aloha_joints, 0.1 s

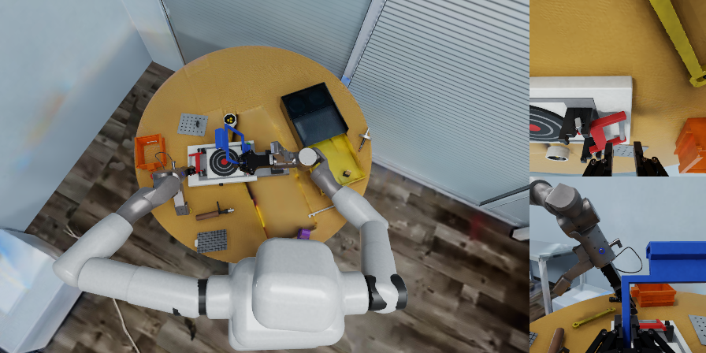R joints 43 16 -58 -63 44 -12 55, 436 148 173, -6 100 4, 100 6 2, 10. L joints -98 76 119 -108 60 -27 -36, 459 346 69, 50 -1 -86, -6 100 -5, 24. Camera 38 52 1227, 31 -1 -95, -2 -100 0
[-1.706, 1.324, 2.081, -1.891, 1.047, -0.477, -0.623, 0.34, 0.752, 0.280, -1.013, -1.106, 0.763, -0.217, 0.954, 0.14]

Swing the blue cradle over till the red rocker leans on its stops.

[-1.706, 1.324, 2.081, -1.891, 1.046, -0.477, -0.623, 0.35, 0.721, 0.265, -0.980, -1.079, 0.779, -0.269, 0.983, 0.00]
